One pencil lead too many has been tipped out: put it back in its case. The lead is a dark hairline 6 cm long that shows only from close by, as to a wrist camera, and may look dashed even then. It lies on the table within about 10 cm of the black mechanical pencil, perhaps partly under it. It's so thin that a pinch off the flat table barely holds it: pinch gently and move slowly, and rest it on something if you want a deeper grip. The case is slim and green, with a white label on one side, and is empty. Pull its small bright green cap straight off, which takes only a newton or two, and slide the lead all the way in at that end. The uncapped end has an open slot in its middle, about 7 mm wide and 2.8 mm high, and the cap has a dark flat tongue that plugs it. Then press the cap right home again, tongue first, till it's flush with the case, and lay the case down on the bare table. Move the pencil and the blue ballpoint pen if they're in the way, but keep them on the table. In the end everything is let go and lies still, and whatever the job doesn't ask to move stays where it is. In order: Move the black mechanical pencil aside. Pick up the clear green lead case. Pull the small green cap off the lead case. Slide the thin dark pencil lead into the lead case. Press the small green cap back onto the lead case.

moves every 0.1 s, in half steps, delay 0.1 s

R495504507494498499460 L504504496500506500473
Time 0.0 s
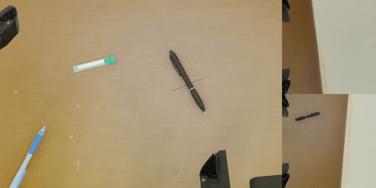C572 R508683277493558581600500508083e513612147 L405681340520558579597501475083e376642210

R489508511490496499460 L507508493500512500473
R475510529482490498460e556550552 L514518482498522500476
R464518538472486497466e568576587 L522524476498532500486e424478504
R459514551469480495482 L523530471498538502500e416472509
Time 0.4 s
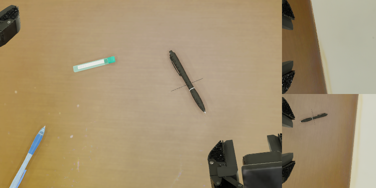C572 R506687279491569572599500511045e518618155 L407683338530558576593500464057e371640210

R456512555469482495491 L521532470498540502500
R458514557469482493500 L525532467498540502500
R454516557469482491500 L523532469498540502500
R458520555467482489500 L523532471498540502500
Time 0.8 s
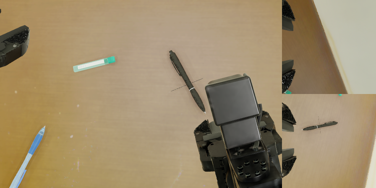C572 R498692287487585552597501524032e524636182 L413688332550558564579500439056e357635213

R465522552464482488500e593490713 L521530474498538502500
R475530549456482483500e590464736 L523528473500540502500
R472528559448480479500e560450761 L523528473500540502500
R477528569443478474500e526432777 L522528476500540502500
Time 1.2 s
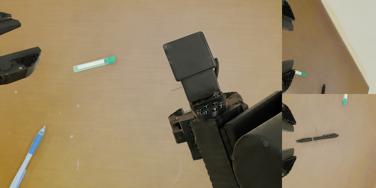C572 R488697293485592537594502533032e530638209 L418694326566559547558500419056e350632219

R486528574442478468500e494412778 L524528475500540502500
R498528575450480467500e467406741 L524528477500536502500
R507528566463486470500e453414682 L520526480500532502500
R506522542478492480500e459438609 L515518486500522502500
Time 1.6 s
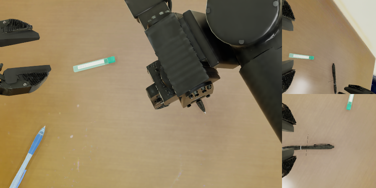C572 R481702303493599508589503545032e530628245 L423699320576559527534500406056e349630226

R504516516491496491500 L509516491500514502500
R502514504498498496500 L509518491500510500500
R496510502 L509518491500508500500
R494508503498498498500e508476521 L509514493500506500500
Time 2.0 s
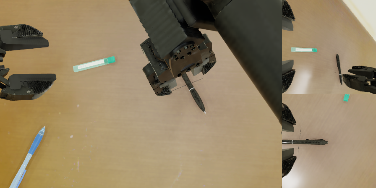C572 R482705307499600501588500547032e526621257 L425703318578560520524500403056e350631230

R496506502e513470525 L510512495500506500500
R508504503 L508512495
R506504499 L508512495
L506512495
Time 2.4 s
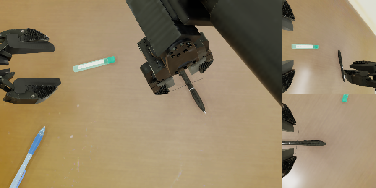C572 R481706307500600500588500548032e527618260 L426706317578560517521500402056e351631231

Re511484509 L504508498
Re511484509
R506500501
hold
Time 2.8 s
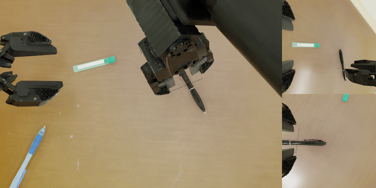C572 R482706307500600500588500548032e528616261 L427707316578560517521500402056e352632231

R496500496
R496500498
hold
hold
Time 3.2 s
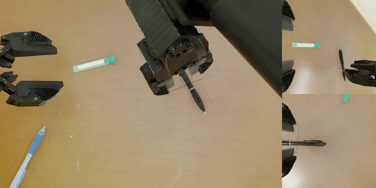C572 R481706307500600500588500548032e528616261 L427707316578560517521500402056e352632231

hold
hold
hold
hold
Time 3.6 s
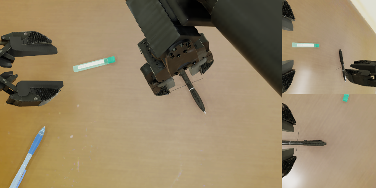C572 R481706307500600500588500548032e528616261 L427707316578560517521500402056e352632231

L504504502500500500467
L508506503500502500467
L510508503500502500474
L510508503500502500489
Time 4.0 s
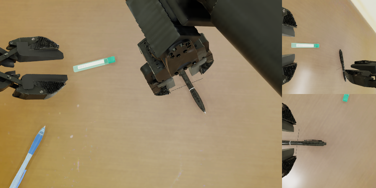C572 R481706307500600500588500548032e528616261 L428708317578560517521500402030e353632232

L508508501
L510506501
L510508501
L510508501
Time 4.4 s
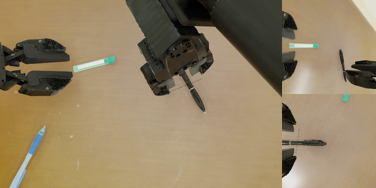C572 R481706307500600500588500548032e528616261 L430709317578560516520500402023e355633233

L508508501
L508506503498500502500
L504506502
L502504502
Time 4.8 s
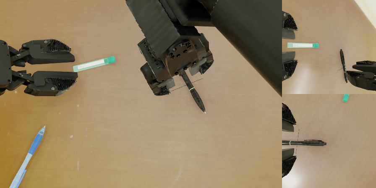C572 R481706307500600500588500548032e528616261 L432711317578561516520500402023e356634234

L500506500
L500506498
L500506500
L500506500
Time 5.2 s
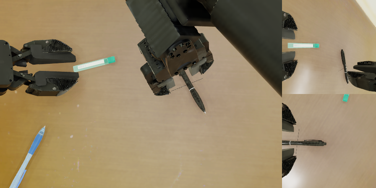C572 R481706307500600500588500548032e528616261 L432712317578561516520500402023e357634235

L500506500
L500506500
L500506500
L500506498
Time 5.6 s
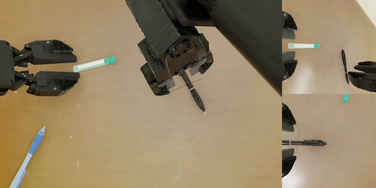C572 R481706307500600500588500548032e528616261 L432713318578560516520500402023e358634235

L500500500
hold
hold
hold
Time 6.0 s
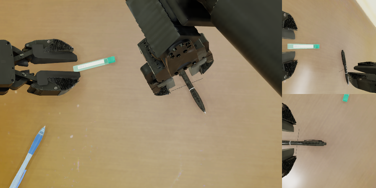C572 R481706307500600500588500548032e528616261 L432713318578561516520500402023e358634235

hold
R504510502500504500500
R508520501500508500500
R510528499498508498500
R508530495e505490508
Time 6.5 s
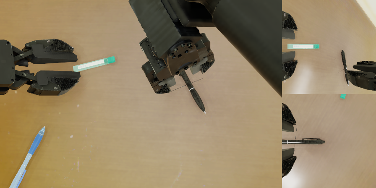C572 R482708308500600501589500545032e528616261 L432713318578561516520500402023e358634235

R502524496e505486510
R508518501
R506512501
R502506500
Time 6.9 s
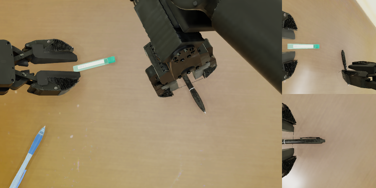C572 R482712307500600499590500544032e528615262 L432713318578561516520500402023e358634235

R500502500500500500475
R500502502500500500475e507488507
R500502502502500500481e507488507
R506502501502500498493
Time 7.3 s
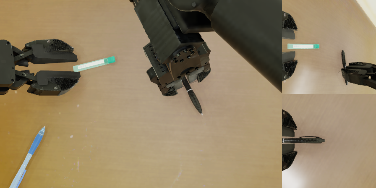C572 R482713308500600500590501544012e528614263 L432713318578561516520500402023e358634235

hold
R498500496
R498494496
R500488498500500500504
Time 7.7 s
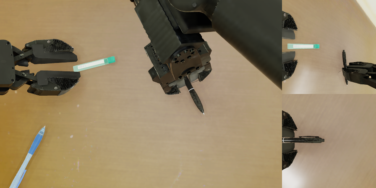C572 R482713308500600500590500544011e529613263 L432713318578561516520500402023e358634235

R505484506
R505482512
R520478538
R532478559
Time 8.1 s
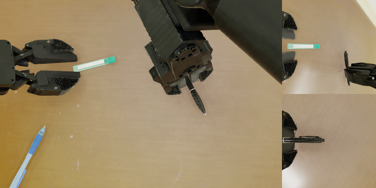C572 R484711308500600499590500544011e530612264 L432713318578561516520500402023e358634235

R528482551e497460530
R522494540e493464527
R528504537
R533502543
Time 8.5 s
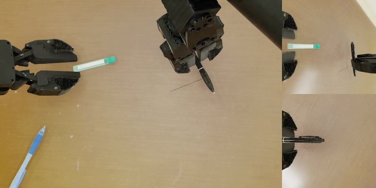C572 R488709317499600499590501544011e528606269 L432713318578561516520500402023e358634235

R522498534
R514498521
R512504515
R510510515
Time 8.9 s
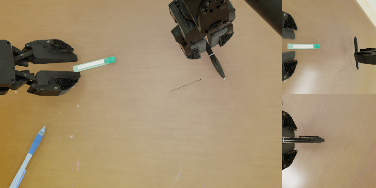C572 R492709322500600499590500544011e525603272 L432713318578561516520500402023e358634235

R508508517
R505504513
R505506512
R505510510e493488509
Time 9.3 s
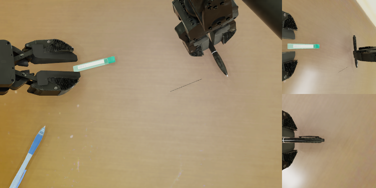C572 R493711323500600499590500544011e523603273 L432713318578561516520500402023e358634235

R505510510e493488509
R511506511
R509504509
R503502508
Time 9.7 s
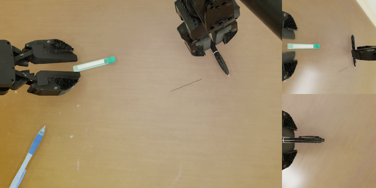C572 R494713324500600499590500544011e522602273 L432713318578561516520500402023e358634235

R503500508
R503498506
R503498506
R501498506
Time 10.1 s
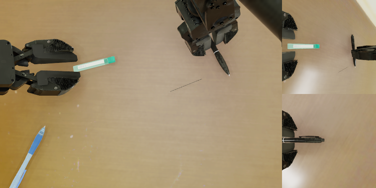C572 R494713324500600499590500544011e521602274 L432713318578561516520500402023e358634235

R501498506
R500500504
hold
hold
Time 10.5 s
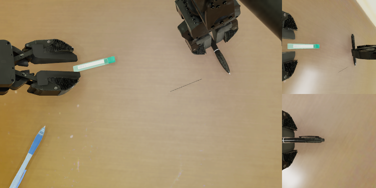C572 R494713325500600500590500544011e521601274 L432713318578561516520500402023e358634235

hold
R500498500500500500518 L500498498502500498485
R500498500500500500518 L497498494502502498485
R500498500500500500515 L497500494500500498489
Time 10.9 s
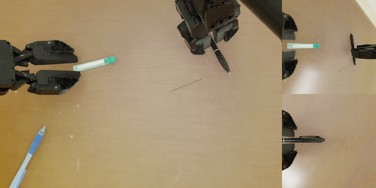C572 R494713325500600500590500544017e522601274 L432712317578560515519500402016e358634235

R500500500500500500507 L496500498
R500482500
R500466500
R494470503500496502500 L502492498
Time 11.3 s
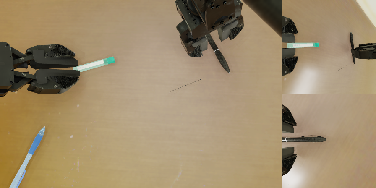C572 R495711324501600500590499544027e522601274 L432712317579560515519500402010e357634235

R486480501500494504500 L506486495
R479488490502482502493 L524476479502504500500
R474492485502472502493 L542470463502506500500
R468496479500466502494 L553480452502508500500
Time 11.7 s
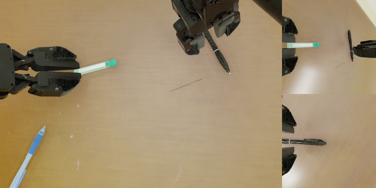C572 R492708324500600501586500551025e525599274 L434709314578560514518500402010e356634233

R474498479500466502500 L557494446500510498500
R482498484502474500500 L544500457500508498500
R480500484502472502500 L533506472
R472500481502464502500 L524512481
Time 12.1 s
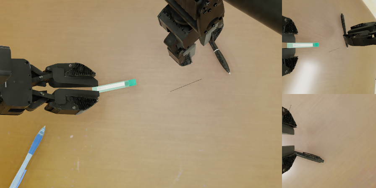C572 R487707320499600501573500568021e527597274 L443709305579560510513500401010e356634229

R469500475502460502500 L521516486
R467500473502460502500 L515518488
R471500475500460502500 L510512495
R469500475500460502500 L508506497
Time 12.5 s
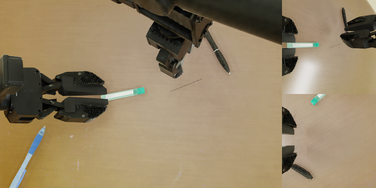C572 R481707316496600502552500585021e527595275 L446712302579560510513500401010e358635228

R469500475500460502500 L504502502
R467500473500460502500
R469500475500460502500
R469500475500460504500
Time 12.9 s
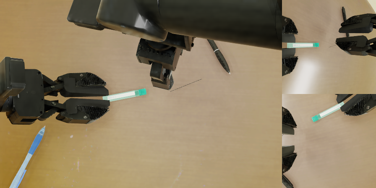C572 R475707312494600501526500596021e527591276 L446712302579560510512500401010e358636228

R471502475500460502500
R475502476500466502500
R480500482500476502500e500502500
R487504487500482500500e502508498
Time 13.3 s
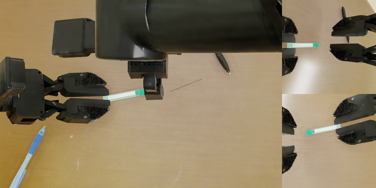C572 R470707308492600500501500600021e526588278 L447712302579560510513500401010e358636228

R484506486498486502500
R480504486498488502500
R486508485498488500500
R491504493500492500500
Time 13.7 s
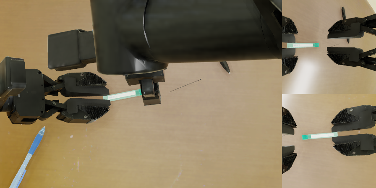C572 R467708306492600499492500600021e525589278 L447712302580560510513500401010e358636228

R493506495
R494510497500496500500
R495510494
R499506494e505512493
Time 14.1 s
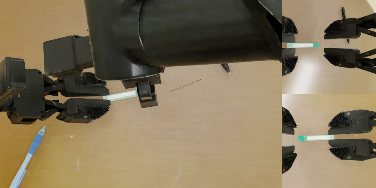C572 R466709305491600499488500599021e524589278 L447712302580560510513500401010e358636228

R502504496e507512493
R496500496
R490496501
R492496501
